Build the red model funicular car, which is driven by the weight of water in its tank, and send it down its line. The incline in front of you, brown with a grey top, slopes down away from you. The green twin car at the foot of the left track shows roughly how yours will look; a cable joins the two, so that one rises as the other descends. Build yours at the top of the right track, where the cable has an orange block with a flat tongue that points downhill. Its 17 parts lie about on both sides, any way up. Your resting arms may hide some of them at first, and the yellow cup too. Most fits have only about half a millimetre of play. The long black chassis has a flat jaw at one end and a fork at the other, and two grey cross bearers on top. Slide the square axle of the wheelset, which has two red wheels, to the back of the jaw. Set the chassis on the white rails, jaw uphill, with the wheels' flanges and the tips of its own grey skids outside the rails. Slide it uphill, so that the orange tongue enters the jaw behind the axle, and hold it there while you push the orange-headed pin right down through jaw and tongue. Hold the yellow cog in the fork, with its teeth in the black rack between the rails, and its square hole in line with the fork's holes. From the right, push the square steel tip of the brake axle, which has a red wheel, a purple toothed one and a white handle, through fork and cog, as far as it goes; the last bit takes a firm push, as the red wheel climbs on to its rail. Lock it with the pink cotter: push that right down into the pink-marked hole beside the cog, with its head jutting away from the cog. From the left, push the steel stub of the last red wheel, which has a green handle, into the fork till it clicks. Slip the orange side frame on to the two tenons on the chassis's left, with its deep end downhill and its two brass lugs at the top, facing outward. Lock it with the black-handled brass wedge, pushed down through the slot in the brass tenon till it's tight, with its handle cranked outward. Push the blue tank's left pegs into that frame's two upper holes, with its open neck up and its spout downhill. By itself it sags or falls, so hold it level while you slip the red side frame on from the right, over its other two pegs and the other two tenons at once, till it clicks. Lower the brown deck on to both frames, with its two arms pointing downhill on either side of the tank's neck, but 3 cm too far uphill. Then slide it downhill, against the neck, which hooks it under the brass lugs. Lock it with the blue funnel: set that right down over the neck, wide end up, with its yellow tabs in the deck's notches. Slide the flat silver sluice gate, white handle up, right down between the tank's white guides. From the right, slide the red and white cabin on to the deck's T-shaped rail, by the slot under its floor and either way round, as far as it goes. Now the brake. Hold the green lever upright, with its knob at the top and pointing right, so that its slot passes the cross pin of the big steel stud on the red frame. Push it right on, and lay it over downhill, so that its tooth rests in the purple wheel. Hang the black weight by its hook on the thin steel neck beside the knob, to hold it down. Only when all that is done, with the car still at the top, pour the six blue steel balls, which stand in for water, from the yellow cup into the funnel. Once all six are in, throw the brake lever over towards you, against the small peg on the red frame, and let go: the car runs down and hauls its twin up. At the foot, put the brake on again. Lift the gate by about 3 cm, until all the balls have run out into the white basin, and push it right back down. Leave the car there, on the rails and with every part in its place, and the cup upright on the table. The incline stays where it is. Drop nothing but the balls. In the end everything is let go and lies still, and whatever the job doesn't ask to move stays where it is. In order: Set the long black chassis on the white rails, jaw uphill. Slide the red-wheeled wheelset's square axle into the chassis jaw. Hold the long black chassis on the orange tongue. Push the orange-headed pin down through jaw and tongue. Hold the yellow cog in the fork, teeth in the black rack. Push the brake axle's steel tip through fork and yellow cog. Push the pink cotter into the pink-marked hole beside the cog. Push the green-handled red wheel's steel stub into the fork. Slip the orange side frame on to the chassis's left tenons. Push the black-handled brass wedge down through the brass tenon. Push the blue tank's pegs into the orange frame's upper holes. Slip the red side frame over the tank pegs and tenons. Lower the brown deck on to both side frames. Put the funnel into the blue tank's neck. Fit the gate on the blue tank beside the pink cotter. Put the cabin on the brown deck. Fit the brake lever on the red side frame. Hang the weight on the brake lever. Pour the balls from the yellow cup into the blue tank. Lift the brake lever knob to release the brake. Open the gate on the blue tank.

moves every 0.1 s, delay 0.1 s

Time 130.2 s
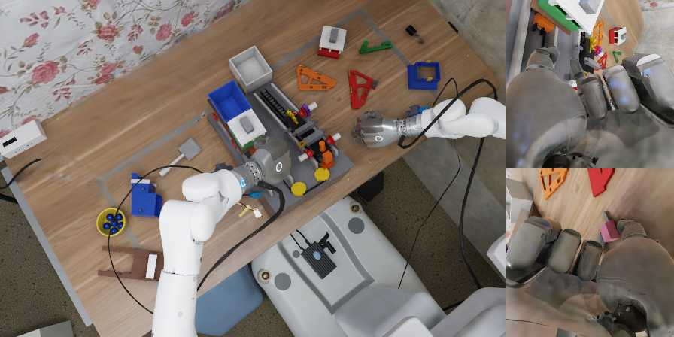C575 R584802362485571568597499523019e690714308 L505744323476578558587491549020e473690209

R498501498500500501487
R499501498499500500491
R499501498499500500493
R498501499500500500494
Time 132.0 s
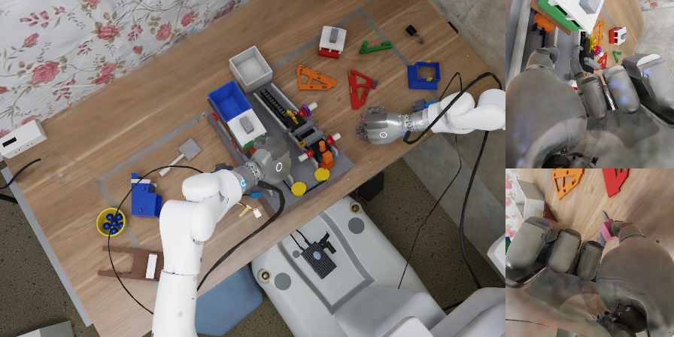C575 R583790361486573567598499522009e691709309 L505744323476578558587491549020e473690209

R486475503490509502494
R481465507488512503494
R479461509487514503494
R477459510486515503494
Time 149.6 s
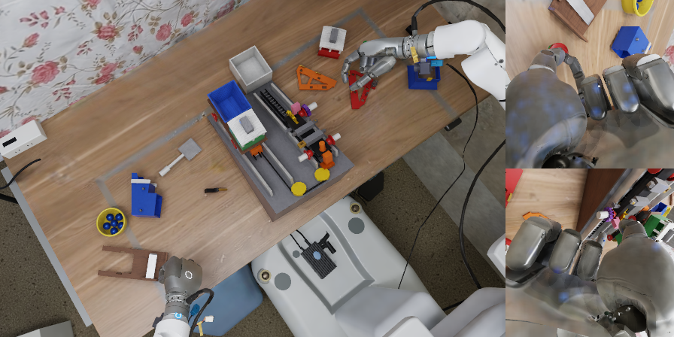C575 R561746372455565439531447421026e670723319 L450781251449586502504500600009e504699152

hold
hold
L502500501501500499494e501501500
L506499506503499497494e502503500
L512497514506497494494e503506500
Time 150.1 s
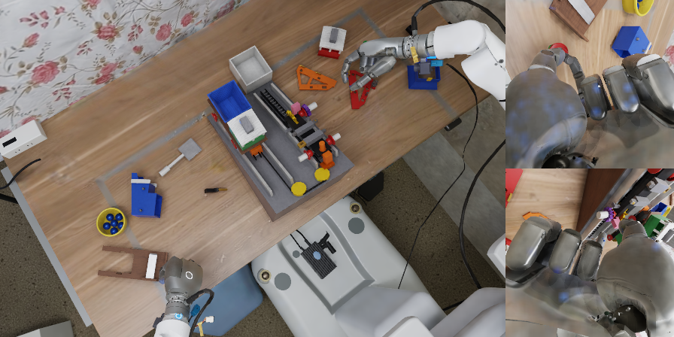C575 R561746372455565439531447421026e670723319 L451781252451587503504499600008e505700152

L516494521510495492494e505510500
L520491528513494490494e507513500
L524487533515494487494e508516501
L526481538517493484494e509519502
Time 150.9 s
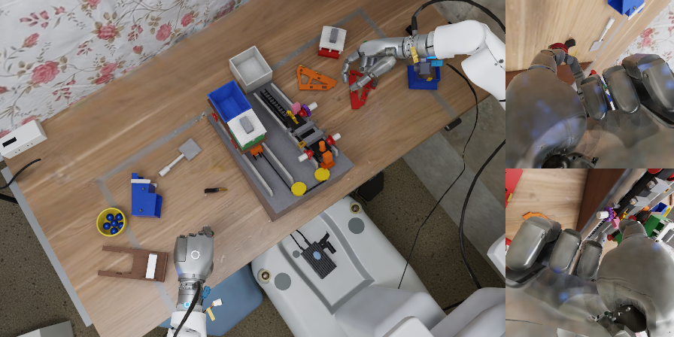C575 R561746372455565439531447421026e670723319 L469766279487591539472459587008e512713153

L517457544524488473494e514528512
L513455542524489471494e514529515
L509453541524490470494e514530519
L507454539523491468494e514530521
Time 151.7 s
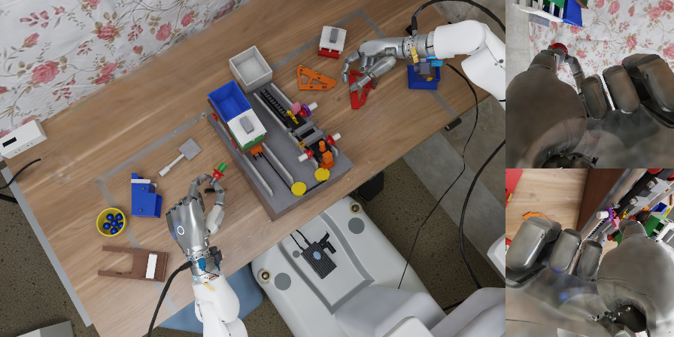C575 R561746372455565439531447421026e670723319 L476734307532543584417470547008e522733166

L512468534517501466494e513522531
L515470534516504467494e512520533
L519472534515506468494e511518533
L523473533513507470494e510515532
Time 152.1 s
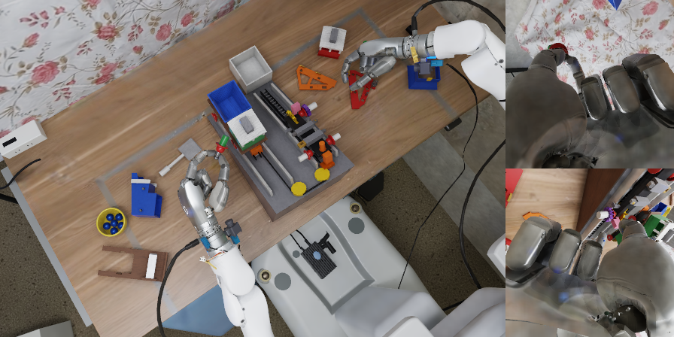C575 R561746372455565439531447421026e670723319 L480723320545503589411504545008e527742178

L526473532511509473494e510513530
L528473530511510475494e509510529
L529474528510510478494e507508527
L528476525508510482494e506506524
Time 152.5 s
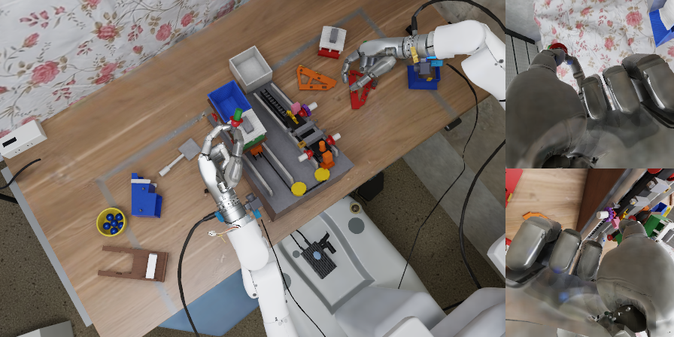C575 R561746372455565439531447421026e670723319 L490714331551470581424529558008e531746189

L526477520507509485494e506505521
L522480515506508488494e505504517
L517485511504506491494e503502512
L510491507502504496494e501501508
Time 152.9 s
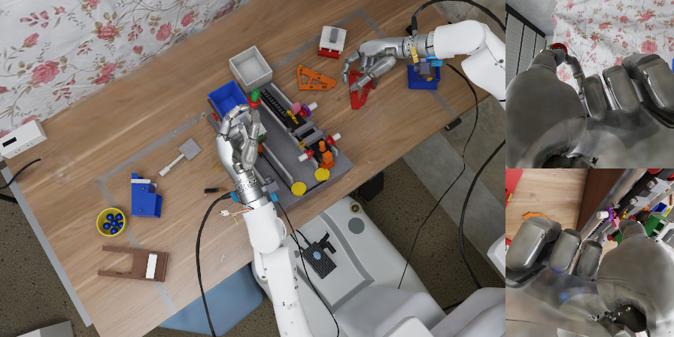C575 R561746372455565439531447421026e670723319 L500706339552453572439538569008e534748196

L504495503e500501504
L500498501
hold
hold
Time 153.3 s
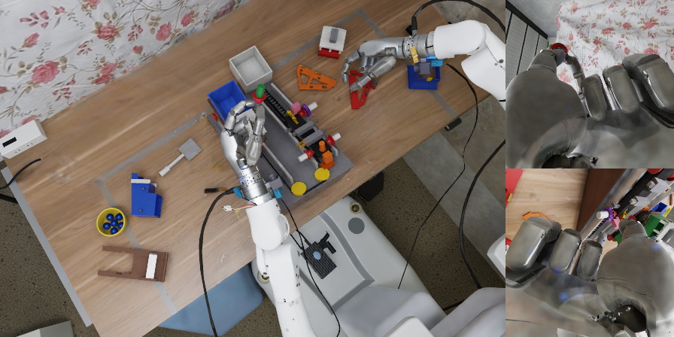C575 R561746372455565439531447421026e670724319 L501704340552451570441538571008e534748197

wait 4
R496500498e499501500
R484499493500499505500e496506497
R468497484499498511500e492513493
R455495474497497516500e488519489
R445490466495498520500e485523485
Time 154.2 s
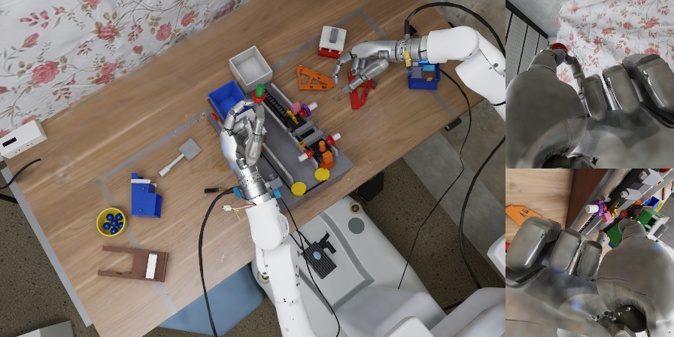C575 R553745369449560438537451421026e668727317 L501704340552451570441538571008e534748197

R439481462493500525500e482526481
R438470460491501528500e479528477
R442461462489503529500e476527475
R449452467486506529500e475525473
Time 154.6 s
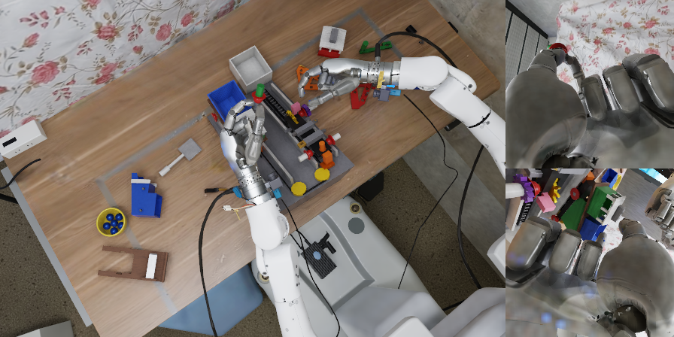C575 R529734356431532435552460425026e661736309 L501704340552451570441538571008e534748197

R458449474483508529500e476523472
R468449481482509527500e476520472
R478455489481509524500e477516473
R486460495481508521500e479513476
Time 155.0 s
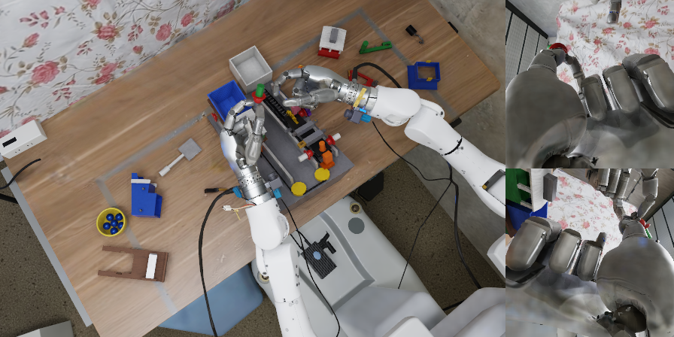C575 R513711348419481445558465426026e650745298 L501704340552451570441538571008e534748197

R491470500483507516500e482510479
R495479501487506511500e486507484
R498488500492503507500e492504490
R499496499496501503500e497502495
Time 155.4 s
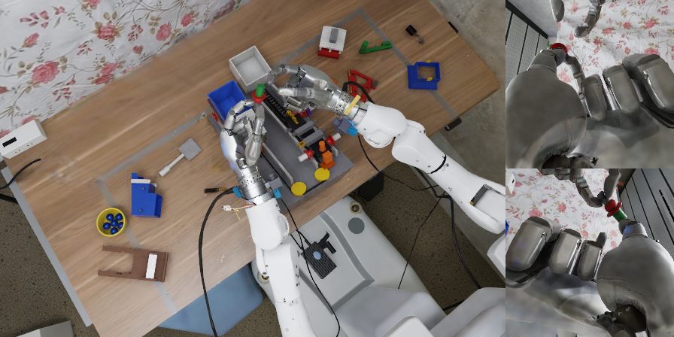C575 R511702349419460457558462428026e645749292 L501704340552451570441538571008e534748197

hold
hold
hold
hold
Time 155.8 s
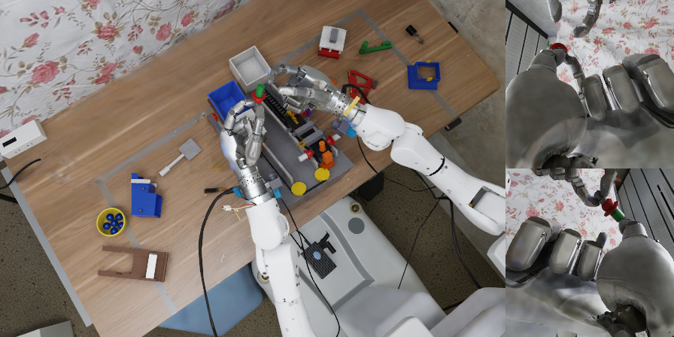C575 R511702349420457458558461429026e644749291 L501704340552451570441538571008e534748197

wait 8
R500500500500500500508
R500500500500500500508
R500500500500500500505
hold
hold
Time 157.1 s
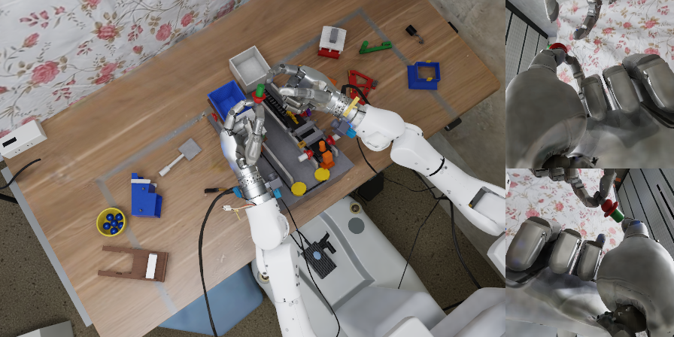C575 R511702349420457458558461429033e644749291 L501704340552451570441538571008e534748197

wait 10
R494495495503501502500
R489492491505501504500
R487493490504501504500
R489494493
R490495495
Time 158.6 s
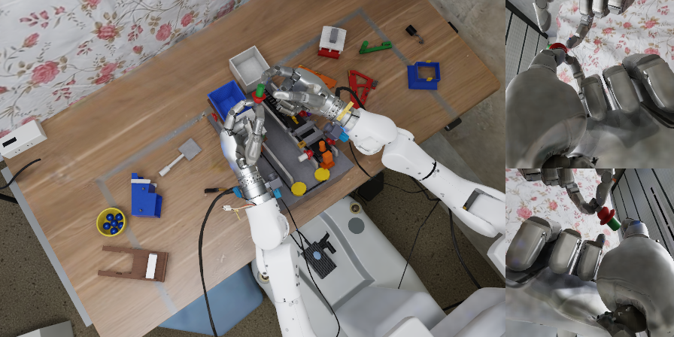C575 R507699346421456458558466426033e641749290 L501704340552451570441538571008e534748197

R492495497
R494496498
R494497498
R494496498
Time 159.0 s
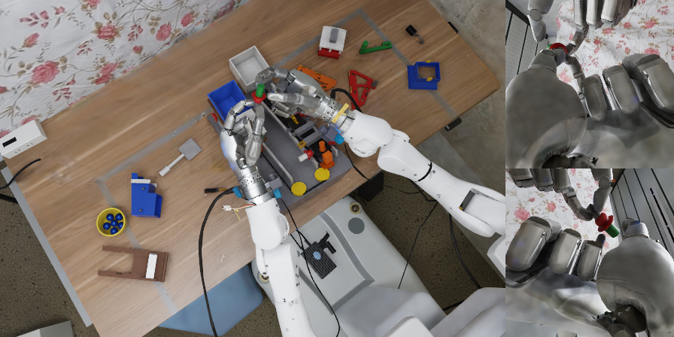C575 R505698345421456458558467426033e638749290 L501704340552451570441538571008e534748197

R494496498
R497497500501500500488
R499497501501500500488
R499498502500500500487
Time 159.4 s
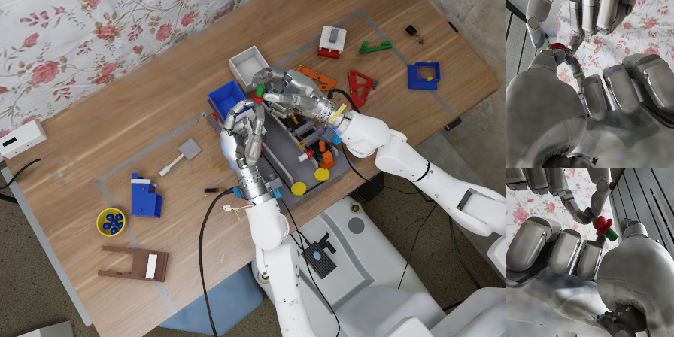C575 R503697344421456457558467426026e637749290 L501704340552451570441538571008e534748197

R499498502500500500492
R500498502500500500484
R500498501501500500488
R500499501501500500490
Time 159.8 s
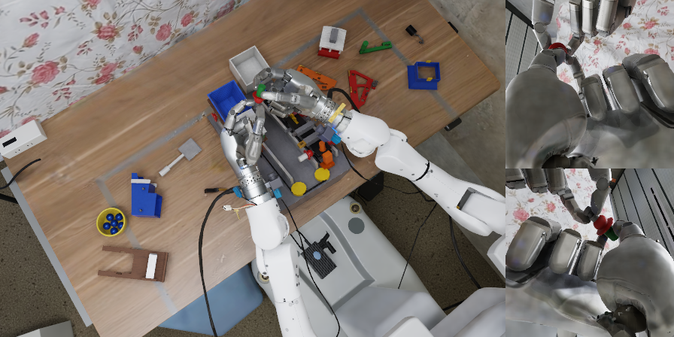C575 R503697344421456458558466426013e637749291 L502704340553451569441538571008e534748197

R500499501501500500490
R501498501501500500490
R501498501
R501499501
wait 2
L500500500500500500514
L500500500500500500505
L500500500500500500511
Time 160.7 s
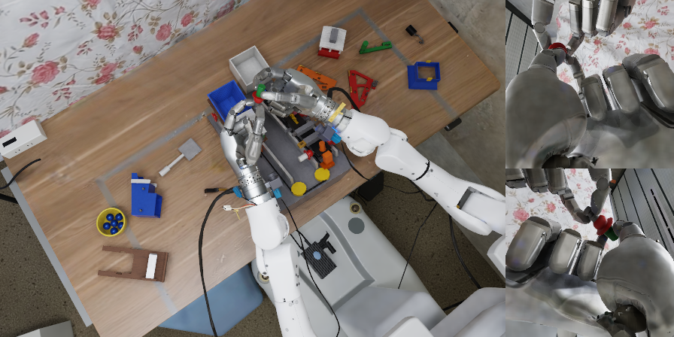C575 R503696344421456457559467426013e637749291 L501704340553451570441538571010e534748197

L500500500500500500508
L497503496500500500510
R499501498 L494507491500500500507
R499502498 L488513484
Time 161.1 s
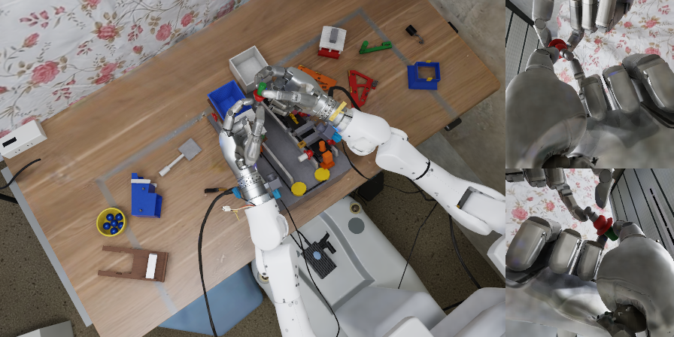C575 R503696345421456457558467426013e637749291 L500704339552451569441538571022e534748197

R499502498 L484518479
R499502499 L489514485
L496509495
L501503500
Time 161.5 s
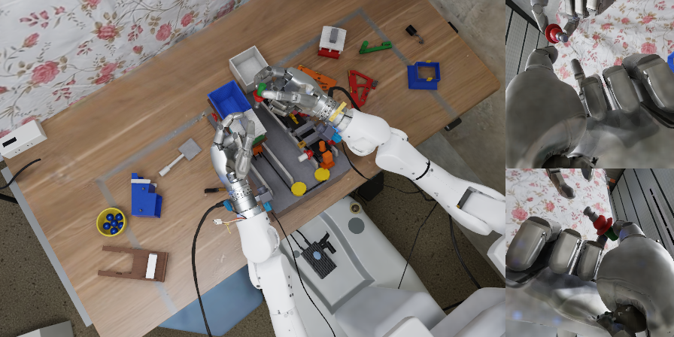C575 R503696345421456457558467426013e637749291 L496709333552451570441538571023e534748192

L502501500
L502501500
hold
R500497500501499498491
R500494500502499497491
R503491502505497493491
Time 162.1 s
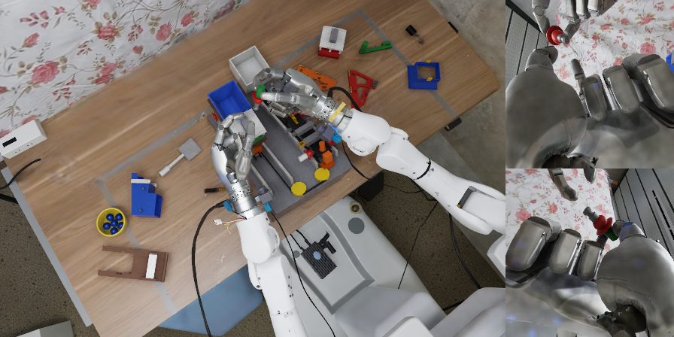C575 R503697344420458456558466426013e638749293 L496709333552451570441538571023e534748192

R504492502508495489491
R506501504512493483491
R507509504515490478491
R507514505517490476491
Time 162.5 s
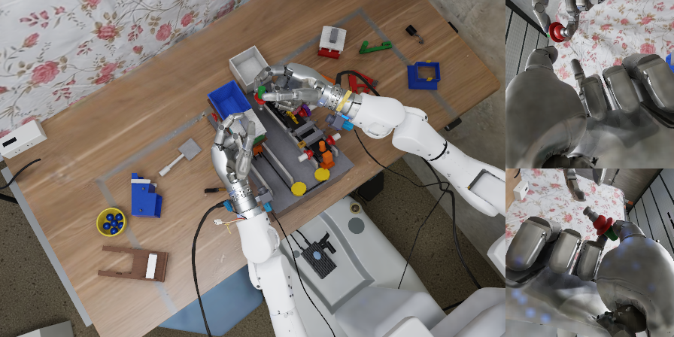C575 R504700344419481445558462428013e643743304 L496709333552451570441538571023e534747191

R506513506517490477491
R505514504516489477491
R504517504517489476491
R504518504517489476491
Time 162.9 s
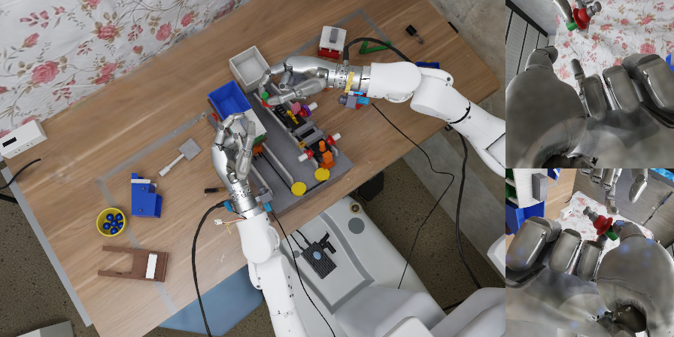C575 R506709345429522433555458428012e648729324 L496709333552451570441538571023e534747191

R503519503516489476491
R502523503516489476491
R502525502517489476491
R502529502517489475491
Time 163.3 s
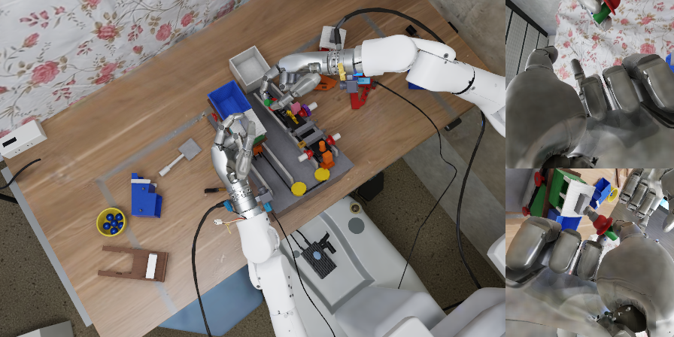C575 R508720347454558433551456426012e643709339 L496709333552451570441538571023e534747191

R502531501516489475491
R502535502516489475491
R502538500516488474491
R503545501516488474491
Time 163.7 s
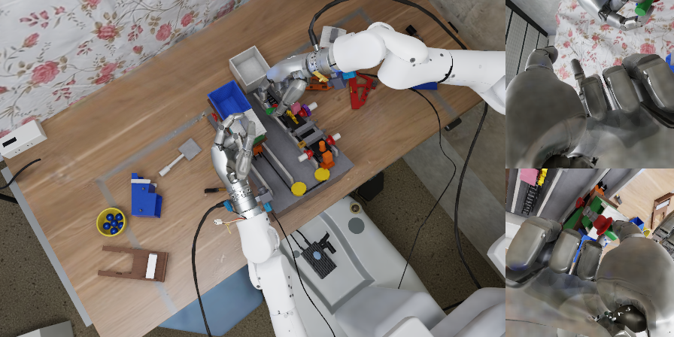C575 R510734347488582444547455424012e631693346 L496709333552451570441538571023e534747191

R503550502516489475491
R503554502511493482491
R503554501507495488491
R503550502503498494491
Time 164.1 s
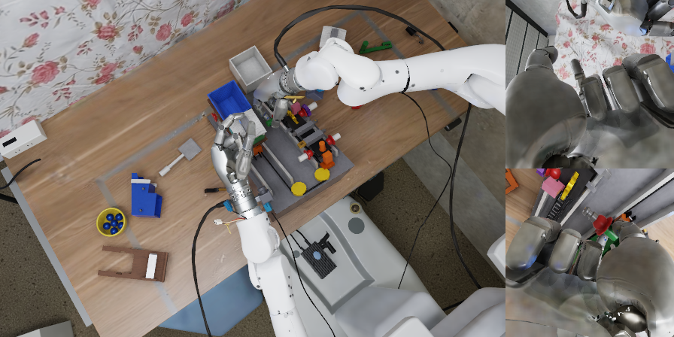C575 R511756348521590462544457421012e616687345 L496709333552451570441538571023e534747191

R502545498
R501536498
R501529497
R499518498
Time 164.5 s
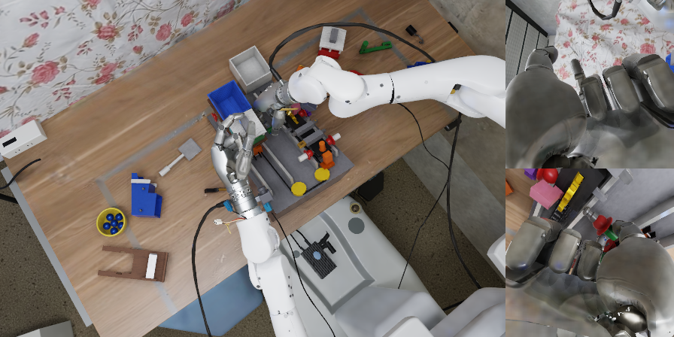C575 R511769348523590463543456421012e614692344 L496709333552451570441538571023e534747191

R499512498
R499505498
R499502498
hold
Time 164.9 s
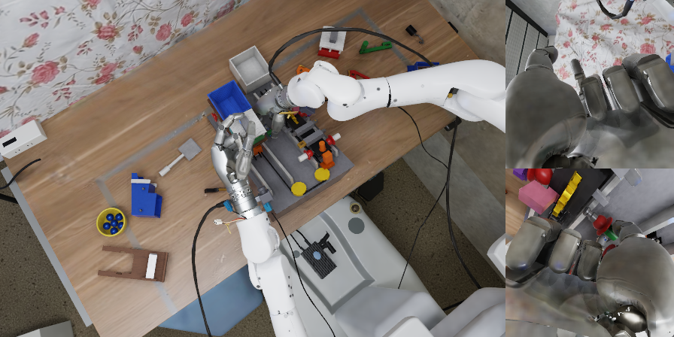C575 R511774348523590463543456421012e613695343 L496709333552451570441538571023e534747191

hold
R499500498
R499500498
R499499499
hold
R500499500500501498491
R502499502500502497491
R502498503
R501499503
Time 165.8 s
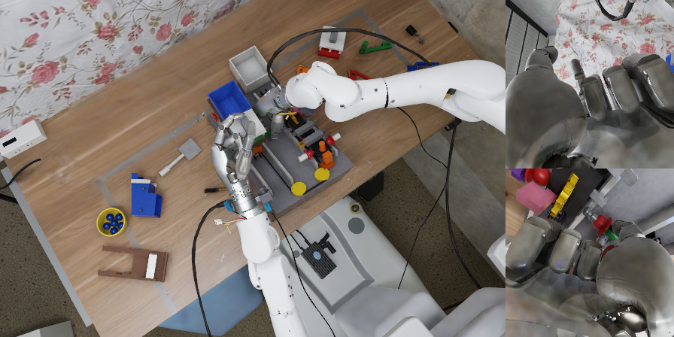C575 R511774348525589462541455421012e612694343 L496709333552451570441538571023e534747191

R501499502
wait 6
R502500502
R504501503499501499491
R505501503
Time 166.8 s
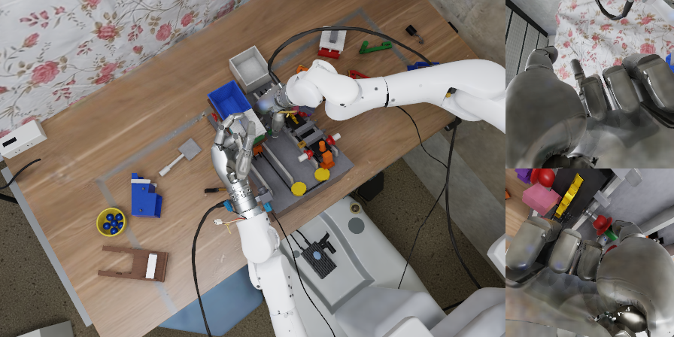C575 R512773349525589462540455421012e612694343 L496709333552451570441538571023e534747191

R505500503
R503500502
hold
hold
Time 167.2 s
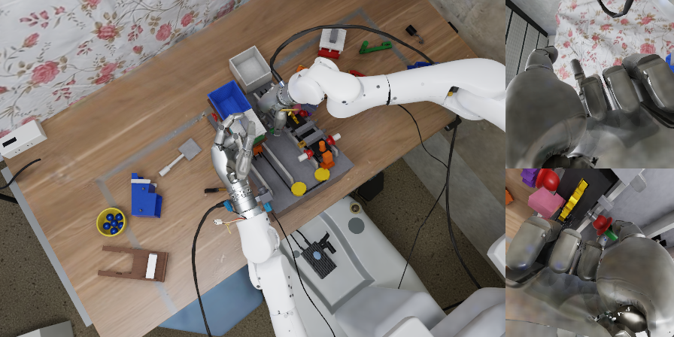C575 R513773350525589461540454421012e613694343 L496709333552451570441538571023e534747191

hold
R504500502
R506500503501501499491
R506500503
R507501503500501499491
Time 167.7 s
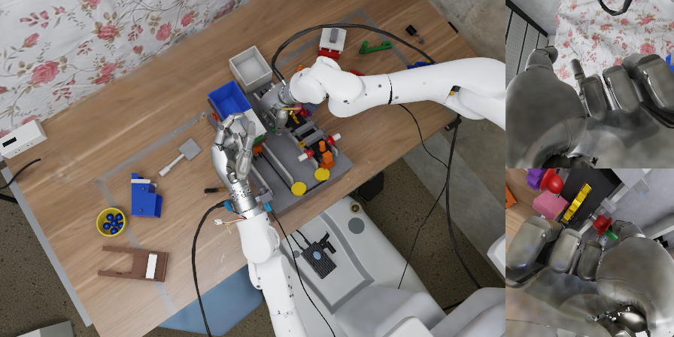C575 R515773351525589462539455420012e614693343 L496709333552451570441538571023e534747191

R507502504500501499491
R506502504
R504502503
R504502503
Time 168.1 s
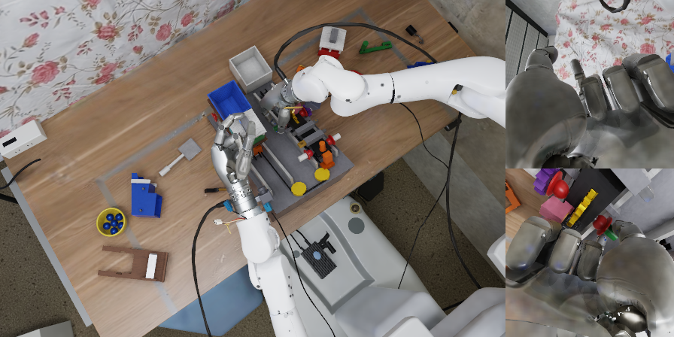C575 R516773352526589462539454420012e615693344 L496709333552451570441538571023e534747191

R504502503
R503502503
R503502503
R503502503
R503502503
R503502503
R503502503
R503502503
R503502503
R503502503
R503502503
R503502503500501499514
R502502502
R501501501500501500513
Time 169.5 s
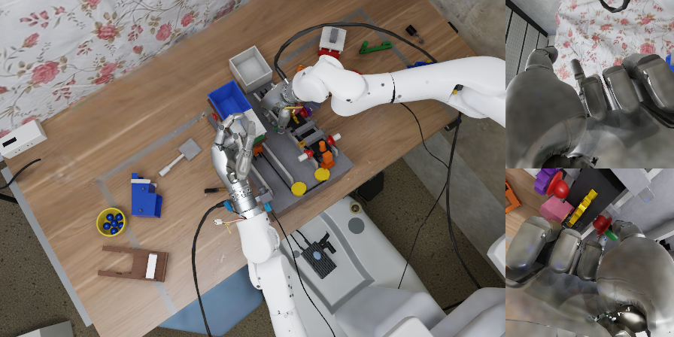C575 R517773352526589462539454420015e615693344 L496709333552451570441538571023e534747191

R498499497
R495493499500499501508
R493487502500499501507
R490476507
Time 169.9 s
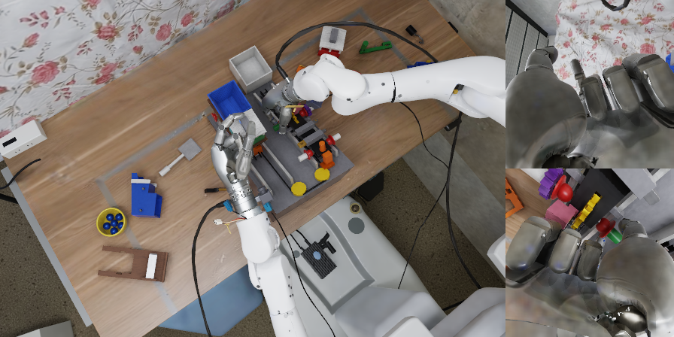C575 R517773353526589462538454420027e615692344 L496709333552451570441538571023e534747191

R488469509
R492475512501500503500
R499485512501501505500
R510491522502505509500
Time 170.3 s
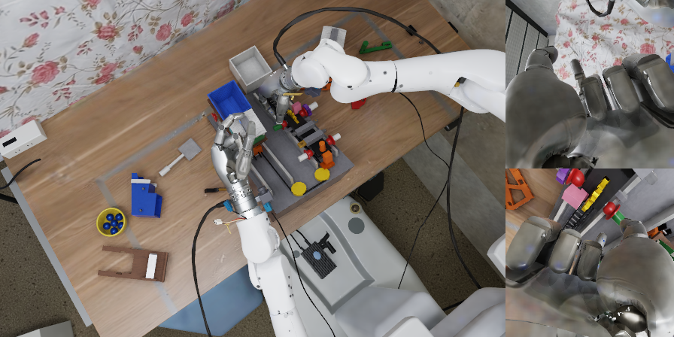C575 R515764358523590462538456419028e618689345 L496709333552451570441538571023e534747191

R516490530504507513500
R524494541506512516508
R528499546508514517508
R530518544510516515508
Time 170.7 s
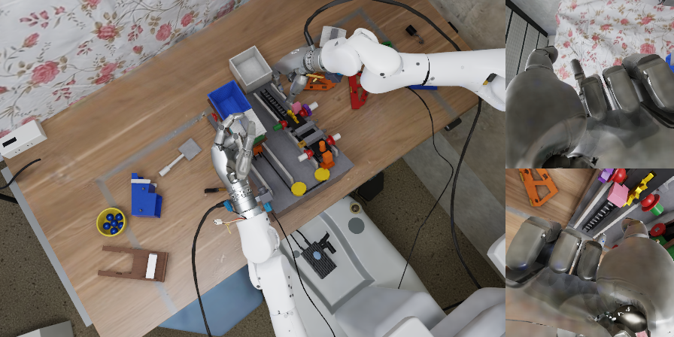C575 R524760377497595470532473409035e635695345 L496709333552451570441538571023e534747191

R529533539511518513506
R527548524511516510500
R526553517511515507500
R521550509509512504500
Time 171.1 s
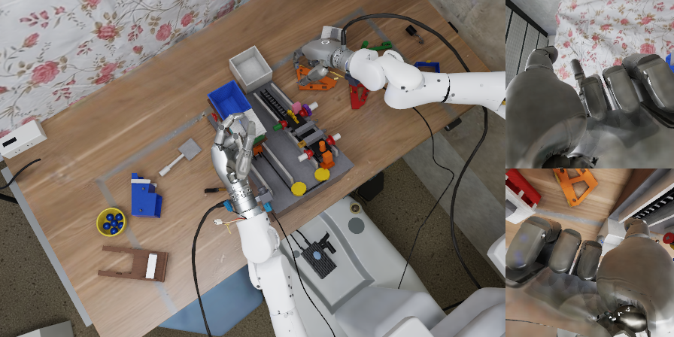C575 R535774393477597493511495401040e648707340 L496709333552451570441538571023e534747191

R518545505508510502500
R514534503506508502500
R513529501505507501500
R507518500504504501500
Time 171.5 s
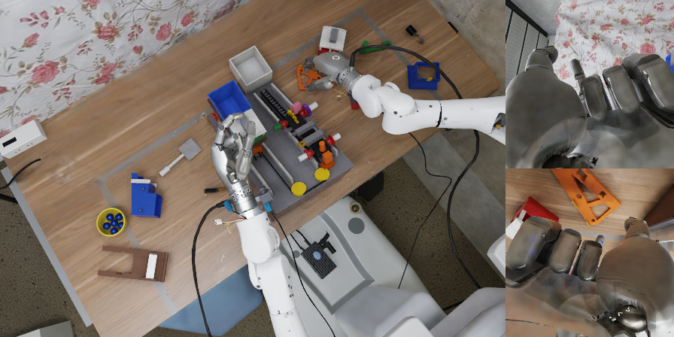C575 R542788396475597506499506400040e650717333 L496709333552451570441538571023e534747191

R503512498502502501500
R500505499
R497501499
R496499499
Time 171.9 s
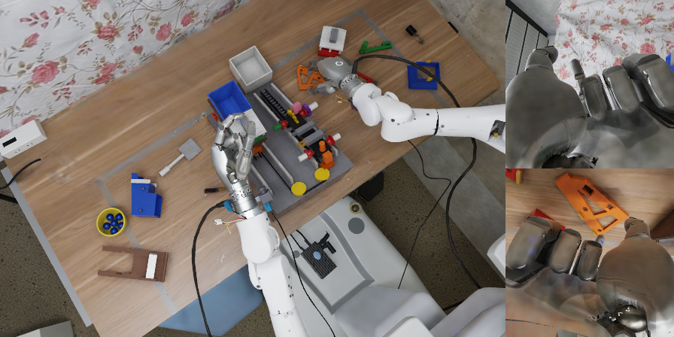C575 R544792396475596509497508400040e650720331 L496709333552451570441538571023e534747191

R496498498
R496498498
R496498498
R497499499
R498499499
hold
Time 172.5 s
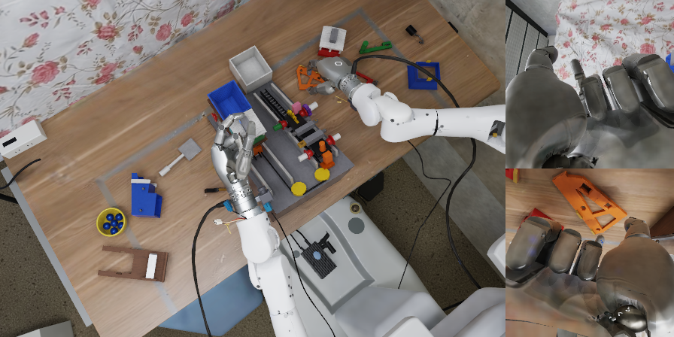C575 R543791396474596509497508400040e650721331 L496709333552451570441538571023e534747191

hold
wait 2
R498511501
R496522501
R499524500
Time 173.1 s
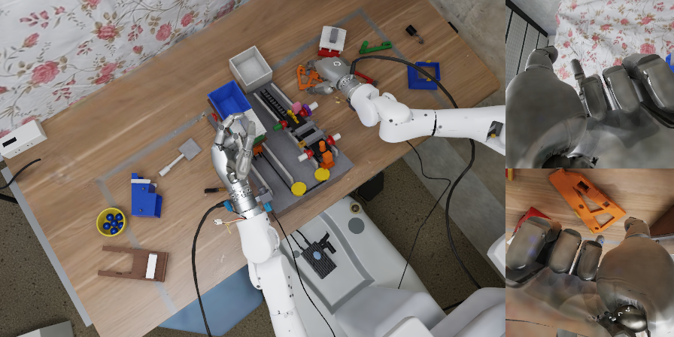C575 R541794396473596509497508400040e649722330 L496709333552451570441538571023e534747191

R501520500
R501512501
R500509500
R500508500
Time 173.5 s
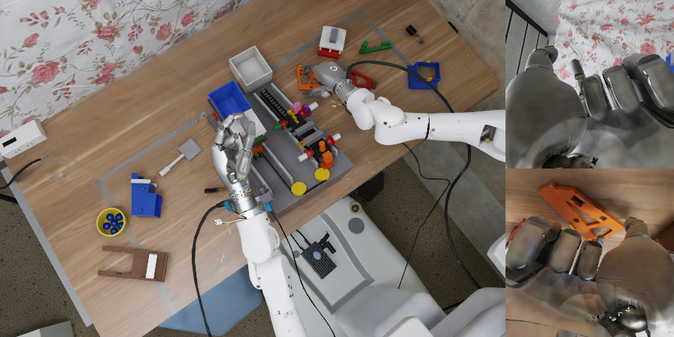C575 R541799396474596509497508400040e647724329 L496709333552451570441538571023e534747191

R500507500
R500506501499500499490
R500505501499500499490
R498504501500500500484
